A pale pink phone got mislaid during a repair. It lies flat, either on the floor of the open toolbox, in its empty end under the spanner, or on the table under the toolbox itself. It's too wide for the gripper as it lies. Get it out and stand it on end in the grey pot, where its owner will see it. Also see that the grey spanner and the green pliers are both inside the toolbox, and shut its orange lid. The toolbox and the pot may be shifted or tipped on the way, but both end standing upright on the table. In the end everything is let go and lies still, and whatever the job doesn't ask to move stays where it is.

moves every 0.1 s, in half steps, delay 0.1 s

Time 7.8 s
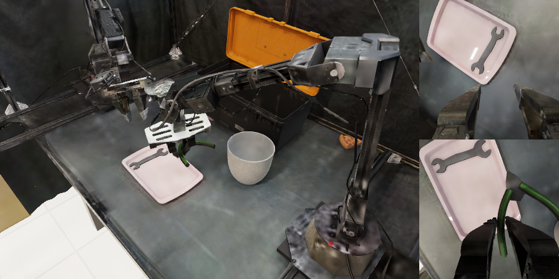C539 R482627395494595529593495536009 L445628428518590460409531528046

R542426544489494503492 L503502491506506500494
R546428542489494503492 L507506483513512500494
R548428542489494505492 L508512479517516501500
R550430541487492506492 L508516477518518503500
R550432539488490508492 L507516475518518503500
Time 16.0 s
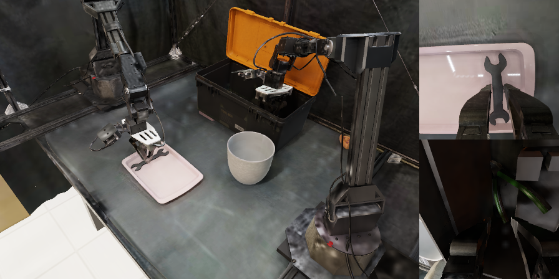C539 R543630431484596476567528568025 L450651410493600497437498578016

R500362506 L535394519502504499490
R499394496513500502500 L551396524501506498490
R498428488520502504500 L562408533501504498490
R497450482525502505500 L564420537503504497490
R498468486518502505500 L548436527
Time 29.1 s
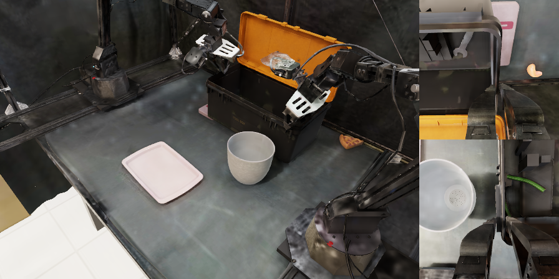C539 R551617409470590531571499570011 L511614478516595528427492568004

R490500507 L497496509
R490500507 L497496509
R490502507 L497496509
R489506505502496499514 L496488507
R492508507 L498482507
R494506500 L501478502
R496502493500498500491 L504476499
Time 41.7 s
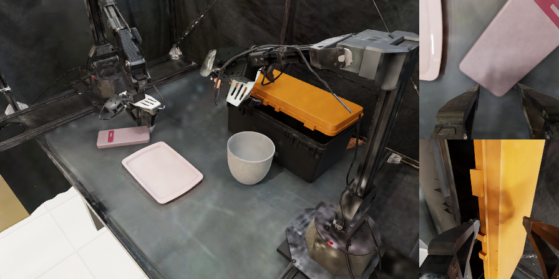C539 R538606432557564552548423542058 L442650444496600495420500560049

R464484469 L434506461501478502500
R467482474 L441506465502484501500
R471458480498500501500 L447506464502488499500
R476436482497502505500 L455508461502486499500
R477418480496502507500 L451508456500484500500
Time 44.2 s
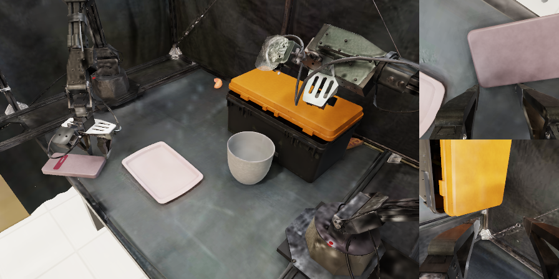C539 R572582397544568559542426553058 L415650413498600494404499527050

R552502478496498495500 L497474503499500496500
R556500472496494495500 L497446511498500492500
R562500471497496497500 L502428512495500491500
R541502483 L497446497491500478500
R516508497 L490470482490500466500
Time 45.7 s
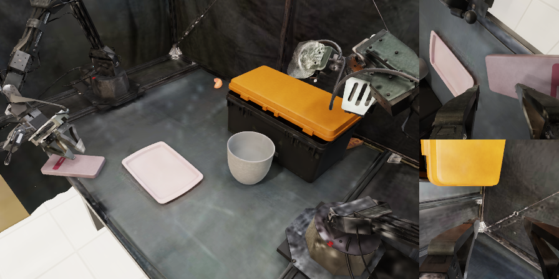C539 R585581390543567560539426555058 L407639402561576478426564519050

L490486467486500454500
L490486467486500454500
L488484468486500454500
L488482468486498454500
L486480469486498454500
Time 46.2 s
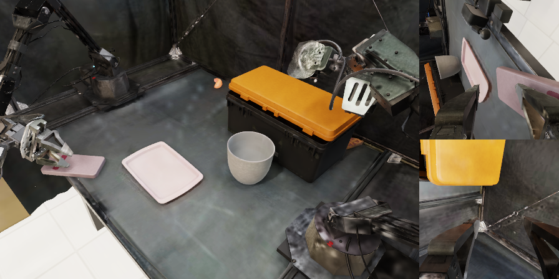C539 R586581390543567560539426555058 L403638395584547472454588513050

L484480469486498454500
L476486461486500454500
L468490457485500458500
L476492468486500469500
L479492471489500476494
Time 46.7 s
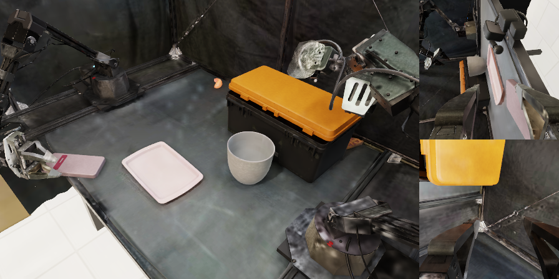C539 R586581390543567560539426555058 L397638387594518470483598506050

L482492474490500482494
L482490476493498483500
L485490479493498485500
L487488483494500487500
L489488485493500490500
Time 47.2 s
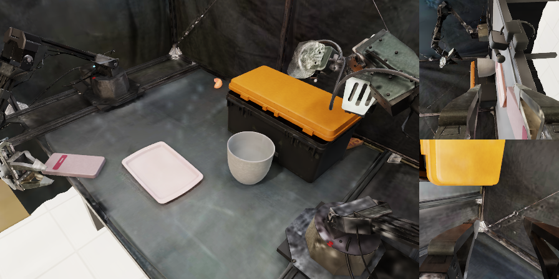C539 R586581390543567560539426555058 L393640383595507470493600503044

L490488486493500492500
L490488486495500491500
L492486488495500491500
L493486492494500494500
L498484494494500495500
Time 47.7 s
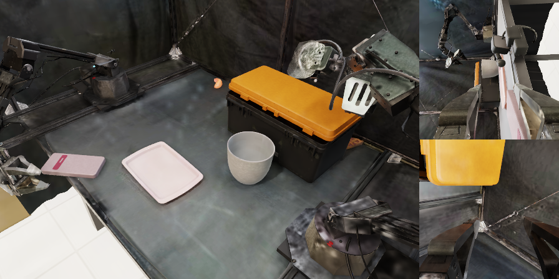C539 R586581390543567560539426554058 L391641380595502470498600501044

L499484496
L499484498
L499482498
L501484498
L502486499
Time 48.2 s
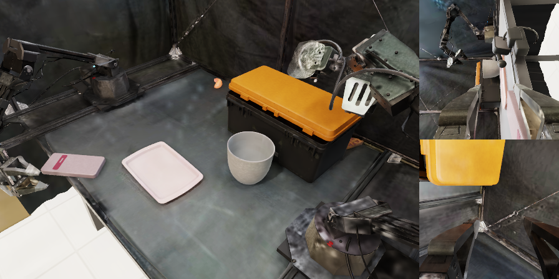C539 R586581390543567560539426554058 L391640380595501470499600501044

L499488498
L500490500
L500492500
L502492499
L502492499
L502494499
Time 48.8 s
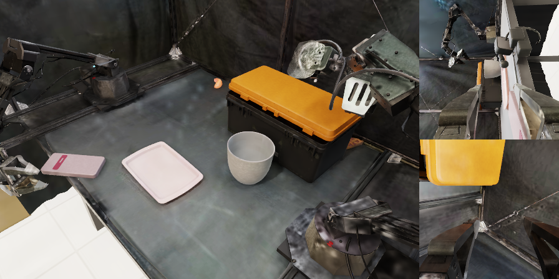C539 R586581390543567560539426554058 L391639380595500470500600500044

hold
hold
hold
L495516512502488506500
L488530522502476512500
L480544531504468513500
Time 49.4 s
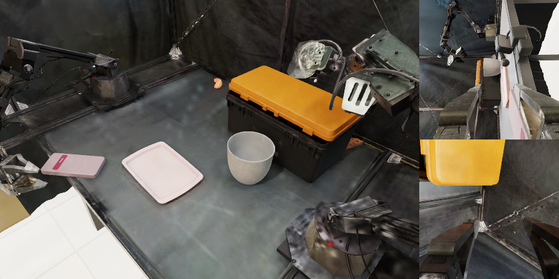C539 R586581390543567560539426554058 L390639381597504476496600498044

L477556536507466515500
L478560538507464515500
L476558537507466517500
L483544526507478510500
L491528513506490505500
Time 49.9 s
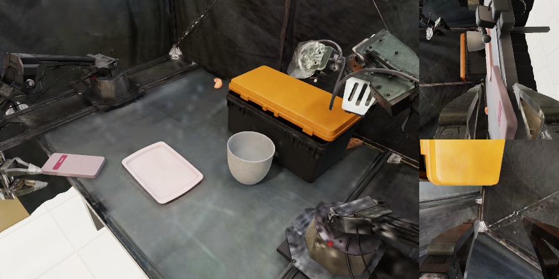C539 R586581390543567560539426554058 L386647388599515500485599498044

L498520521504490501500
L500518534504486499500
L500518540504484499500
L501518539504484499500
L500516535504486499500
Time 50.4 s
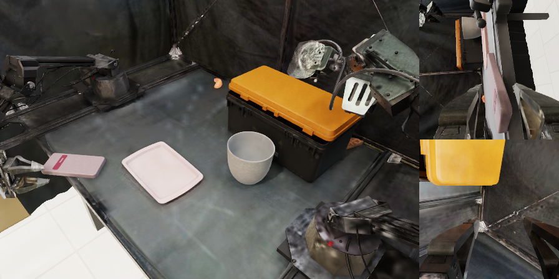C539 R586581390543567560539426554058 L386648394598516510485599496044

L501514523504492499500
L501512518504494499500
L501510518502494499500
L500508521502492499500
L500504521502492499500
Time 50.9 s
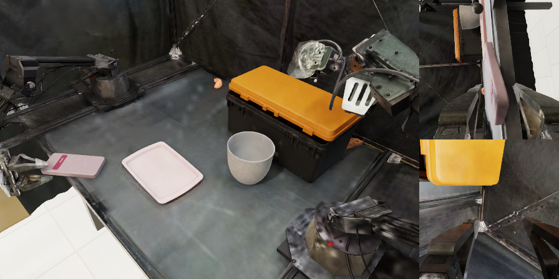C539 R586581390543567560539426554058 L386650398598515515485599496044

L500504521502492499500
L500502513502494501500
L498500507
hold
hold
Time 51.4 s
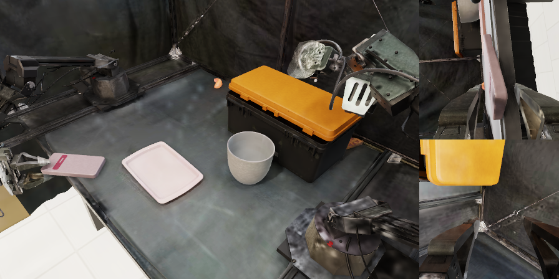C539 R586581390543567560539426554058 L386650401597515519486599497044

hold
L500500500500500500460
L500498500500500500460
L500500500500500500470
L500500500500500500484
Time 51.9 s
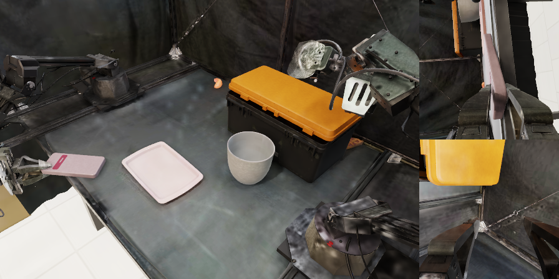C539 R586581390543567560539426554058 L386650401597515519486599497017

L500502500500500500484
L500502500500500500484
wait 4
L507476502501504489490
L516452504504506478490
L531426505504512472490
L544408506503516470490
L565402507501520475490
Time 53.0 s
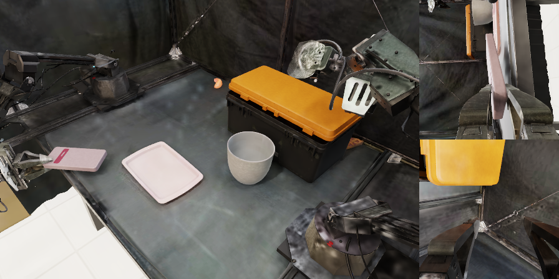C539 R586581390543567560539426554058 L389643402599503514497600500016

L586400509501522481490
L602402498505520490490
L609406486514518498490
L605412466525514507490
L597418456533512513490
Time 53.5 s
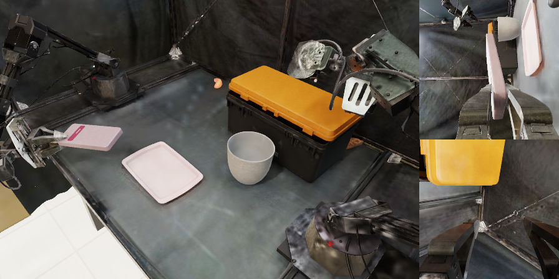C539 R586581390543567560539426554058 L409620400600497498503600508016

L594422453536512514490
L591426456536512516490
L589430463536512516490
L588432467536512516490
L586436472536514516490
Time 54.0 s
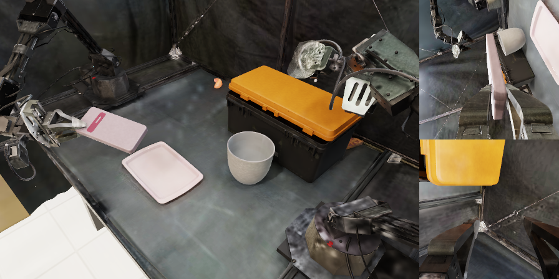C539 R586581390543567560539426554058 L429605391599514491491592538016

L586438474536514516490
L583442479536514516490
L582444481534514517490
L580444482532516517490
L581446484531516520490
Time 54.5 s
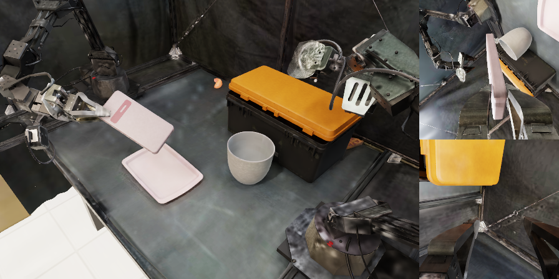C539 R586581390543567560539426554058 L445595387595530487485576564016

L579450486531516520490
L578452489529518519490
L552464491516512512490
L554466492516514512490
L562466492523520514490
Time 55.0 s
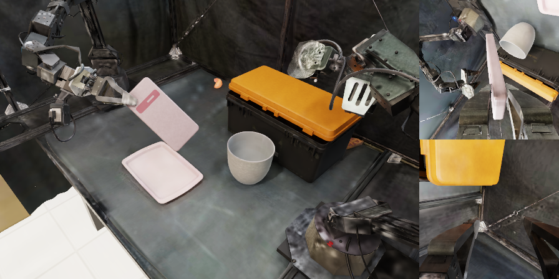C539 R586581390543567560539426554058 L460586386587547485485554583016

L548470492516516510490
L563468500514514510490
L566470499521522513490
L551474495513518509490
L561476502513516509490
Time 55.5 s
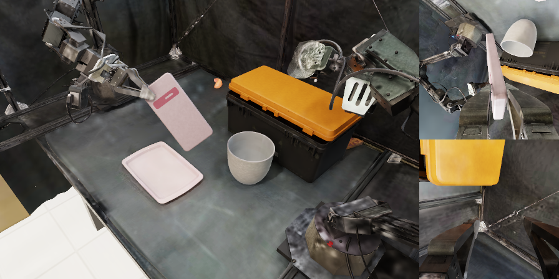C539 R586581390543567560539426554058 L473582387579559482492538592016

L567478501518522511490
L551480497512518507490
L562488506512518507490
L569494508519524509490
L555496502515520508490
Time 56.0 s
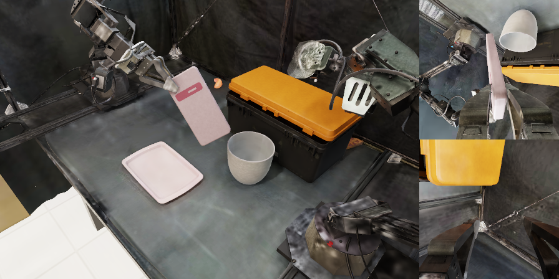C539 R586581390543567560539426554057 L484579389571567479506524597016

L566502511515518508490
L570516510519524509490
L561518507515522508490
L568520517515518508490
L567522520517522507490
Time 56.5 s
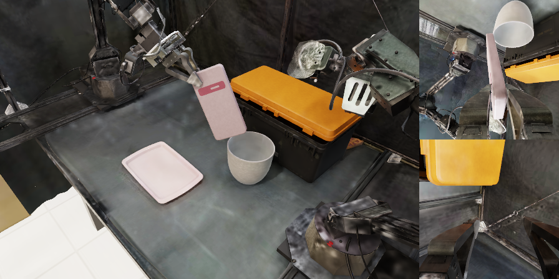C539 R586581390543567560539426554057 L497579394564574478520512597016

L567524520515522508490
L560526519513518509490
L548524515510514505490
L536524510507512504490
L528520504506510505490
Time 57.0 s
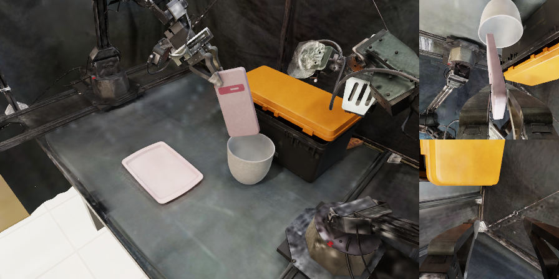C539 R586581390543567560539426554057 L507582400557579478532503595016

L526516503505508503490
L526516503505508503490
L521516502505508503490
L523516501503506503490
L523516501502506501490
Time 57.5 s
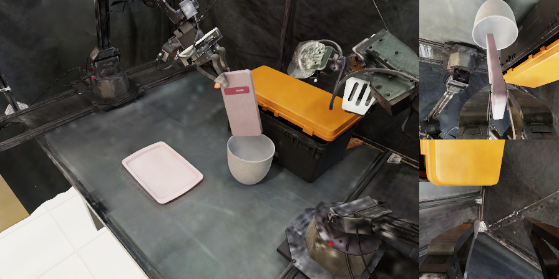C539 R586581390543567560539426554057 L510584402554581478536501593016

L521514500
L518514497
L513512494
L510512493
L510512493
